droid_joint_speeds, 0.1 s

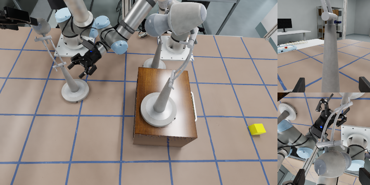R joints 72 -75 55 -26 -81 -22, 406 -326 464, -63 35 -69, -13 -93 -35, 88. L joints -146 -120 -104 -144 -106 178, 370 -272 147, 77 -63 -14, -64 -77 -1, 87. Camera 869 26 825, -50 6 -87, 1 100 7

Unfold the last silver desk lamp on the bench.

[-0.01, 0.02, -0.04, 0.03, 0.00, 0.00, 0.01, -0.01, 0.01, -0.01, 0.00, -0.01, 0.00, 0.00]
